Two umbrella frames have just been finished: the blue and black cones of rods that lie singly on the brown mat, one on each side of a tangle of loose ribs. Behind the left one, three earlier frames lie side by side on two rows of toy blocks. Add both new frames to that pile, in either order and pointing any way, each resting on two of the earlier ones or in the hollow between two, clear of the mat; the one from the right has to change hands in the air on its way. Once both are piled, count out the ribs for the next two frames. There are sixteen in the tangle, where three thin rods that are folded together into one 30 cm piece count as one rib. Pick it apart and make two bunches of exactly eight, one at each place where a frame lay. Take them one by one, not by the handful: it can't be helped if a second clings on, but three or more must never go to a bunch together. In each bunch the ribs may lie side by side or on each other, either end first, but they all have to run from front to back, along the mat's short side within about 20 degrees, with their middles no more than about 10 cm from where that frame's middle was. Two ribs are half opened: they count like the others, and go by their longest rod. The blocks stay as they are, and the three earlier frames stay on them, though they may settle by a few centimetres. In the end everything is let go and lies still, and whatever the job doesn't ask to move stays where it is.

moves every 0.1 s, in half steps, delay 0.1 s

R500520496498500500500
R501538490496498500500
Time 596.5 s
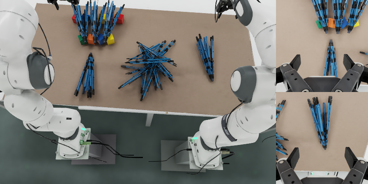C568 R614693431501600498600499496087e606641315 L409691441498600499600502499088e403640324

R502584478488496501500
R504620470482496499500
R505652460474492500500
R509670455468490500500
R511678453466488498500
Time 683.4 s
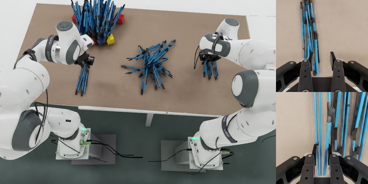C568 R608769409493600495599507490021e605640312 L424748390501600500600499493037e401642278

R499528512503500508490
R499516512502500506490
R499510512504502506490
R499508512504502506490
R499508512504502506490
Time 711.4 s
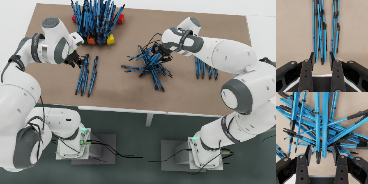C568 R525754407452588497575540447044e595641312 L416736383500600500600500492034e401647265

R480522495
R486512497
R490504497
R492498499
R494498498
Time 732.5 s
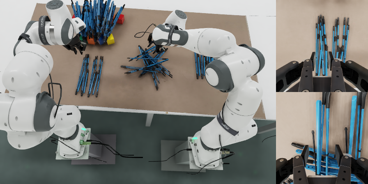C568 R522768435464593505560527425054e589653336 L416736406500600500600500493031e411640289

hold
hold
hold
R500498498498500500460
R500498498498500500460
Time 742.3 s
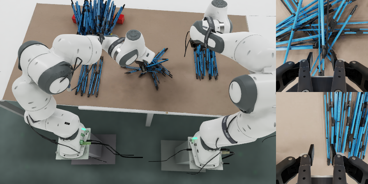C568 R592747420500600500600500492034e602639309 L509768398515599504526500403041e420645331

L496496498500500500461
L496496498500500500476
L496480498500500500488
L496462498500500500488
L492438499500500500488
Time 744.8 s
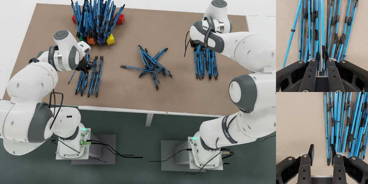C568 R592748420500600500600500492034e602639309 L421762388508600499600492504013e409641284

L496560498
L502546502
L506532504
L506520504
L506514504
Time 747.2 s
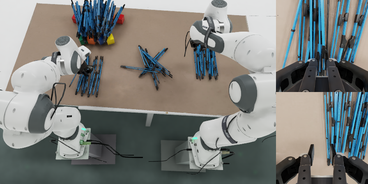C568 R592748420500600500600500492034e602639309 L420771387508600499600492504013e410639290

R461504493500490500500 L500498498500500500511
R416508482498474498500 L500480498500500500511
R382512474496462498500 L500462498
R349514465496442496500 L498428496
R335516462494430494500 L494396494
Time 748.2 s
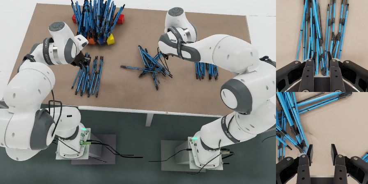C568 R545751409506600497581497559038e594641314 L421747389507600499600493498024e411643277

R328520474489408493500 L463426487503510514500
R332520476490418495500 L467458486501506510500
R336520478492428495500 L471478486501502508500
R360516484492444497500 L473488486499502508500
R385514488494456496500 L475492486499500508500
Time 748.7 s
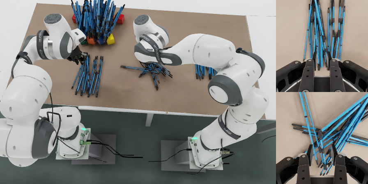C568 R513755402511599497538498593038e584647323 L419737389503600500600497493024e411645271

R425528495496472496500 L475492488499500508500
R456540501498486498500 L477490488501500508500
R482546501498494498500 L481490489
R494546502 L487492491
R498542504 L493494492
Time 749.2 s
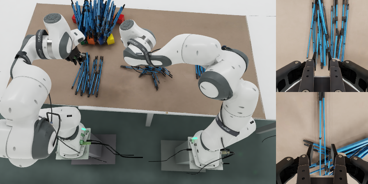C568 R501761400513599496524500597038e578653330 L416736388500600499600500492024e411645271

R500540504 L498500496
R504538504 L500504498
R506540502 L500508498
R508540499 L500508498
R508540497 L502508498
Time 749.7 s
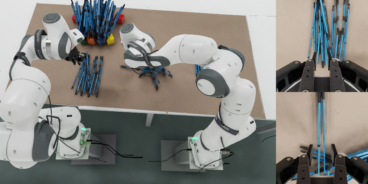C568 R501768401513599496523501597038e577655333 L415735387499600500600501492024e411646269

R506528498 L502504500
R506518498
R504508498 L502500504
R504504498 L502500504
R504504498 L502500504
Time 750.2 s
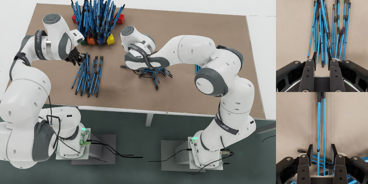C568 R501772400513599495522502598038e576656335 L415735387499600499600501493024e411646269

R504504498 L502500504
R506502498
R506500498
R504496498
R504494498
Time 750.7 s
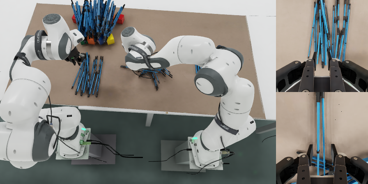C568 R501773401513599496523501597038e576656334 L415735387499600500600501493024e411646269

R502492498
R504492498
R504494498
R504496498
R502500500
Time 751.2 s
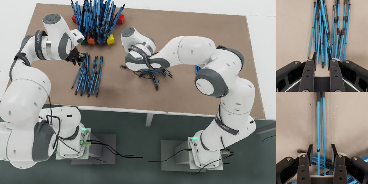C568 R502772400513599497523500597038e576656334 L415735387499600500600501493024e411646269

hold
hold
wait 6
R498502500500500500462
R498502500500500500462
R498502500500500500462
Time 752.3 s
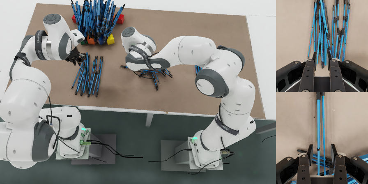C568 R502772400513599497523500597030e576655333 L416735387499600500600501493024e411646269

R498502500500500500478
R498502500500500500484
R498502500500500500484
R498502500500500500484
R498484500
R498468500
R498438500
R498412500
R502388496
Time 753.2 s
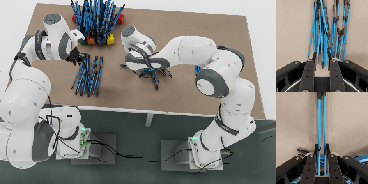C568 R501769401513599498523499597016e577655333 L416735387499600500600501493024e411646269

R501378492
R501392488494498502490
R501410484492498503490
R501444484490498503490
R499468484490498503490
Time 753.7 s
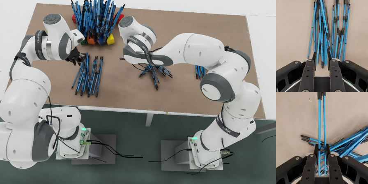C568 R502752402515599501524495597016e579651328 L416735387499600500600501493024e411646269

R499484484490498503490
R497490484490498505490
R497490484490498505490
R497490484490498505490
R499488490492498503490
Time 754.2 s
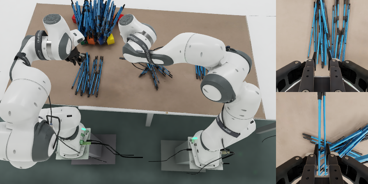C568 R501750401514599499524497597016e579650327 L416735387499600500600501493024e411646269

R502490496
R502492498
R502496500
hold
hold
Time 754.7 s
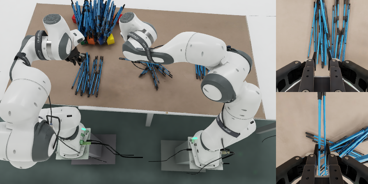C568 R501749400513599497523500597016e580650327 L416735387499600500600501493024e411646269

hold
R520502503500504500490
R541502507500508500490
R585506518502520502490
R624510525502530504490
R659514531504546506490
R679516533507556508490
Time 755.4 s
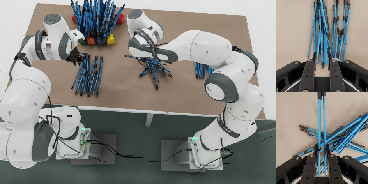C568 R512749404512599494533502594016e584648325 L416735387499600500600501493024e411646269

R687516531507568508490
R685516529509576509490
R680516527509582509490
R676518527509584509490
R674518528509586509490
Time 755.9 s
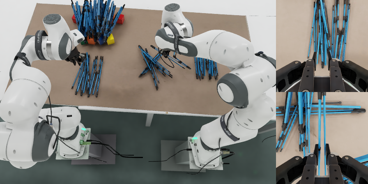C568 R547751412503600491569504572016e594643318 L416735387499600500600501493024e411646269

R673518530507586508490
R673518532507584508490
R671516534507582508490
R669516536507576508490
R667516536507572508490
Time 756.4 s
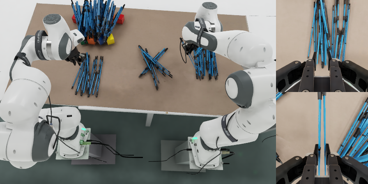C568 R582754420493600494596508527016e601641315 L416735387499600500600501493024e411646269

R649516533504562506490
R633516533504554506490
R596534529502538502490
R568552529502524500490
R534572526502514500490
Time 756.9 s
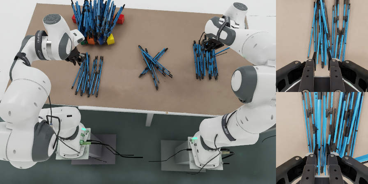C568 R610755423488599499599512495016e606641316 L416735387499600500600501493024e411646269

R514584523502508500490
R503582518
R503572512
R503550510
R501530510
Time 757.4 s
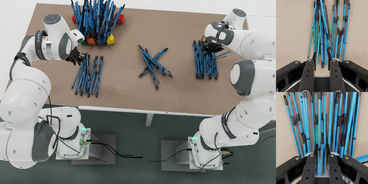C568 R613766425487599500599512491016e608644322 L416735387499600500600501493024e411646269

R501518510
R501512508
R501512508
R501512508
R498512506
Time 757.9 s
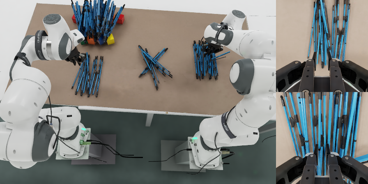C568 R613768426488599500599512490016e608644323 L416735387499600500600501493024e411646269

R498512504
R498510502
R498504502
hold
hold
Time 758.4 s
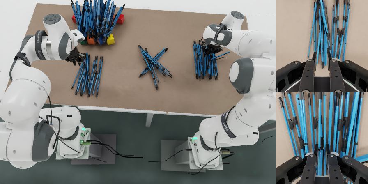C568 R613770426488599501599512491016e608645324 L416735387499600500600501493024e411646269

hold
hold
hold
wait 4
R500498500500500500514 L518504505500498500530
R500498500498500500511 L539506507500496500530
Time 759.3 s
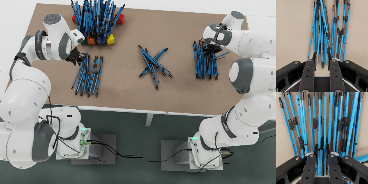C568 R613770427488599501599512490016e608645324 L416735387499600500600501493025e411646269

R500476498498500500511 L581512516498490500529
R500454498 L620518524498484500516
R487420491498500498500 L659522535496478498500
R475390482498500496500 L683524541496472498500
R447390466499498486500 L694526546494466496500
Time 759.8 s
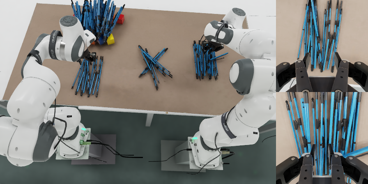C568 R612764428487599501599513491027e607644322 L430738389494600503600506503054e413645273

R426400451498498474500 L698526548494462496500
R432430449498498472500 L698528548492460495500
R444456450498498476500 L692526552492458497500
R479482461499498482500 L685526557490456499500
R508498471499500486500 L685524559490454499500
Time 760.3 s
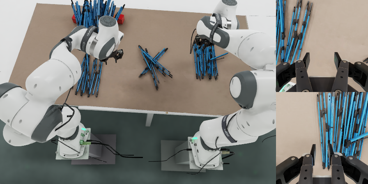C568 R597747423495600501600505493027e604640311 L465743395490599503596509528054e416641293

R521506478499500488500 L689526561490454497500
R523506482499502490500 L691526559488454497500
R523504484499502490500 L690528555484456495500
R521502486499502490500 L690532551482458497500
R519502487499500492500 L682536547482462499500
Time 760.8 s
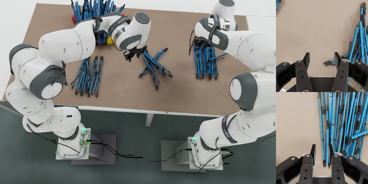C568 R597747422497600500600503493027e603640310 L498746403488599503584509553054e417644328

R511500489 L672540546484466503500
R506498494 L643536540486472503500
R502498496 L617528538488478505500
L572534529490486505500
L538542525492490505500
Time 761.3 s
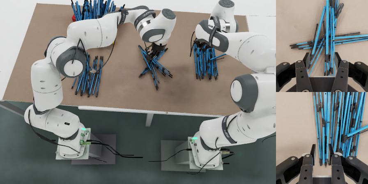C568 R599747420500600500600500493027e603639308 L527753408488599496574511566054e430662353

L509546517494494502500
L495546514494496502500
L491542511
L493540509
L492544507
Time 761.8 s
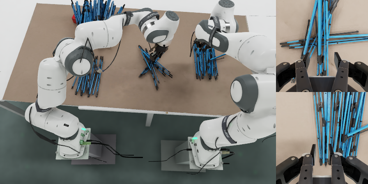C568 R599747420500600500600500493027e603639308 L530760410488599494572513568054e435668357

L490546505
L488548503
L488546503
L490536503
L490524505
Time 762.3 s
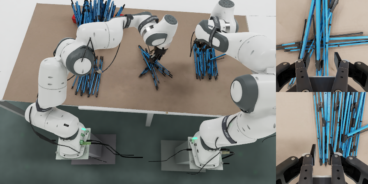C568 R599747420500600500600500493027e603639308 L529766409488599493572513568054e435669358

L492516505
L492512507
L492510507
L492510507
L494510504
L496508502
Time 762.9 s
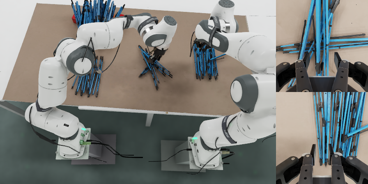C568 R599747420500600500600500493027e603639308 L529768410487599493572514568054e435670359

L498506500
hold
hold
hold
hold
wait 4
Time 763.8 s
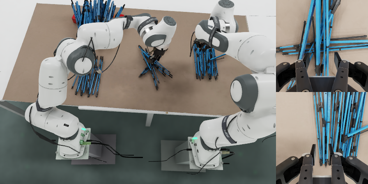C568 R599748420500600500600500493027e603639308 L528769410487599493572514568054e435670359

L500498500500500500460
L500498500500500500460
L500498500500500500460
L500498500500500500464
L500498500500500500474
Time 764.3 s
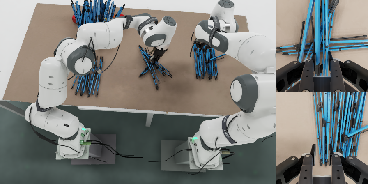C568 R599748420500600500600500493027e603639309 L528769410487599493572514568027e435670359

L500498500500500500474
L500480500500500500474
L500462500
L496438498
L490418497
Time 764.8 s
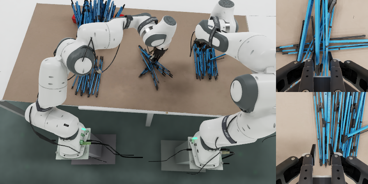C568 R599747420500600500600500493027e603639309 L529768410488599493572513568027e435670359

L455426487498504502490
L426442479496510502490
L377466467494522504490
L334484456494530504490
L308492450496538504490
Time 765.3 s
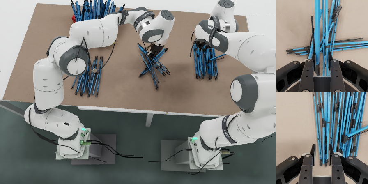C568 R599747420500600500600500493027e603639309 L521758410487599495575513565027e429662354

L292494445498544504490
L285494443500548504490
L285494441502552506490
L285492443504554506490
L287490443506554506490
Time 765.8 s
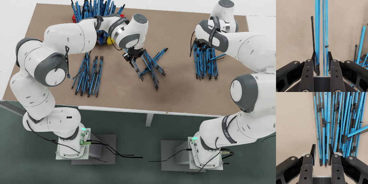C568 R599747420500600500600500493027e603639309 L488759404486599494591515540027e415646334

L292488447508552505490
L292486451510552505490
L298484452510548503490
L306484452508546501490
L332484454506540502490
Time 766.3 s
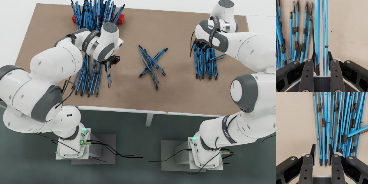C568 R599747420500600500600500493027e603639309 L450759397482598499598518508027e415639302

L358486454506536500490
L403504463506524498490
L436522469504516496490
L470542476504510496490
L491554483502508496490
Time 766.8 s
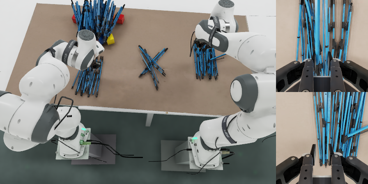C568 R599747420500600500600500493027e603639309 L426761391481598504598519494027e414640286

L501552490502506496490
L508548493500506496490
L510534497498506496490
L510522501
L508510503
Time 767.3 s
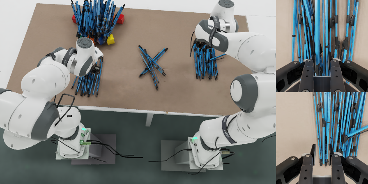C568 R599747420500600500600500493027e603639309 L424769389482598505598518492027e413640288

L508506503
L506502506
L506502506
L506502504
L504502504
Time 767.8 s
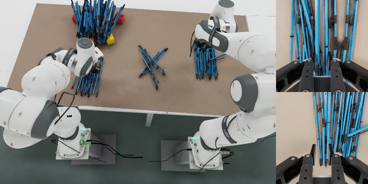C568 R599747420500600500600500493027e603639309 L425769389483598505598518492027e413640289

L504502504
L504500504
L502498504
L502498504
hold
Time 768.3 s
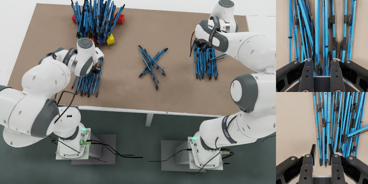C568 R599747420500600500600500493027e603639309 L425770390483598505598517490027e413640290

hold
hold
hold
R479502491500500498522 L498500498500498502514
R461504483502498496522 L498500498500498502511
R415510464503492490522 L498480498500498502511
